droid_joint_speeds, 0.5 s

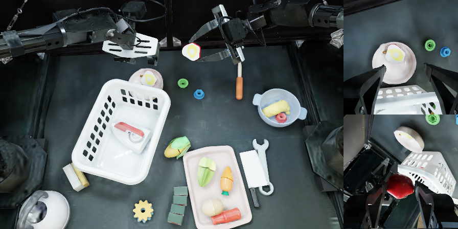R joints -54 6 25 77 50 -145, 263 -70 187, -7 87 -49, -76 -37 -54, 46. L joints 34 12 9 8 46 -46, 275 78 131, 29 -28 -92, -30 -93 19, 61. Camera -226 4 791, 44 0 -90, -4 -100 -2

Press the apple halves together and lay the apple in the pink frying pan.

[0.00, 0.00, 0.00, 0.00, 0.00, 0.00, 0.39, 0.01, 0.19, -0.07, -0.04, 0.07, 0.15, 0.00]
